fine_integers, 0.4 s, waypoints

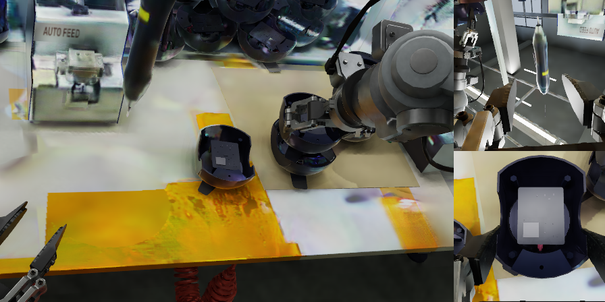R 598 -253 68, 48 -8 -88, -14 -99 2, 76. L 443 136 92, 74 -62 26, 64 77 0, 44. Camera -5 216 737, 61 -35 -71, -23 -94 27
59777,-25347,6759,29874,-1964,7672,7554,44281,13564,9183,4514,12555,-5898,4416

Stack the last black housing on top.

59734,-25456,6335,29889,-2002,7648,8756,44261,13597,9225,4548,12536,-5856,4474
